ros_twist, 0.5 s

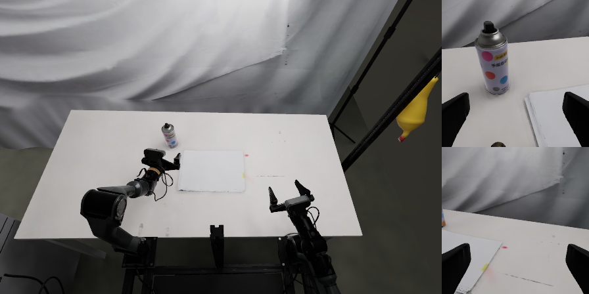R 188 -254 197, 96 24 -12, 24 -97 1, 100. L 382 221 132, 89 -19 -40, -21 -98 0, 100. Camera -172 -18 1039, 54 0 -84, -1 -100 -1

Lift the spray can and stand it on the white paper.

right_twist: {linear: {x: 0.000, y: 0.000, z: 0.000}, angular: {x: 0.00, y: 0.00, z: 0.00}}
right_gripper: {position: 0.100}
left_twist: {linear: {x: 0.101, y: 0.027, z: -0.051}, angular: {x: 0.00, y: -0.05, z: 0.12}}
left_gripper: {position: 0.100}
